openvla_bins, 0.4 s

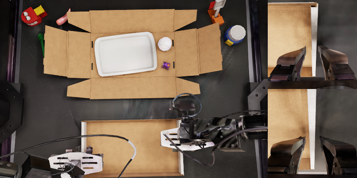R 153 187 680, 2 39 92, 100 -2 -1, 25. L -161 196 680, 0 -9 100, -100 1 0, 24. Camera 717, 0 -12 -99

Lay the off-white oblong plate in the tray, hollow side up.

128 118 108 128 128 128 98 129 128 106 128 128 127 99
